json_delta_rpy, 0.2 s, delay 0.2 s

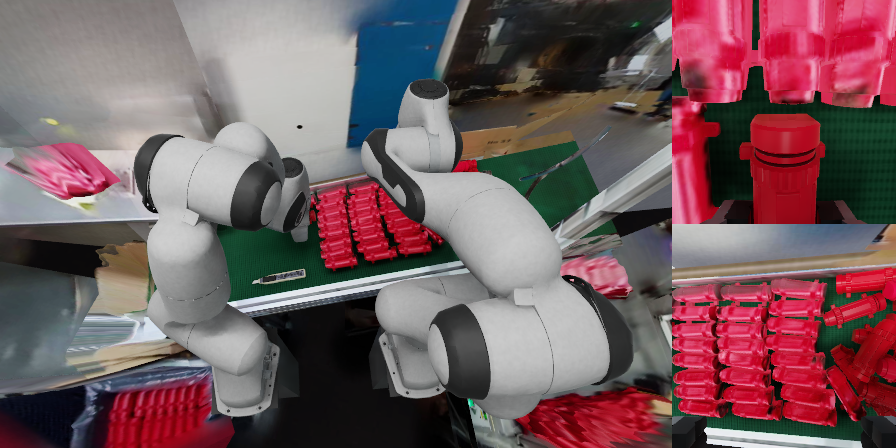R 329 -221 309, 0 2 -100, 3 -100 -2, 78. L 382 61 60, 6 1 -100, -100 -4 -6, 29. Camera -195 -17 1101, 46 -3 -89, -9 -100 -2

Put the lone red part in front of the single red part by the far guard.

{"left": {"position": {"x": 0.3, "y": 0.8, "z": -0.1}, "grip": 0.31}}
